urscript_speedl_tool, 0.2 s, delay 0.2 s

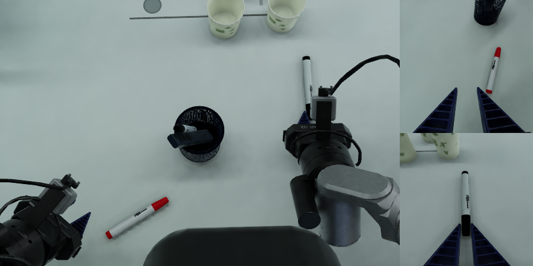R 219 1116 317, -1 65 76, 100 -1 3, 19. L -212 1030 120, 40 78 48, 77 0 -64, 35. Camera 1129, 0 97 24, 100 0 0

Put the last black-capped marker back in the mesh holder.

speedl(in_tool([0.020, -0.001, -0.021, 0.00, 0.00, 0.00]), a=5) # right
rq_move(255) # right
speedl(in_tool([0.000, 0.000, 0.000, 0.00, 0.00, 0.00]), a=5) # left
rq_move(167) # left
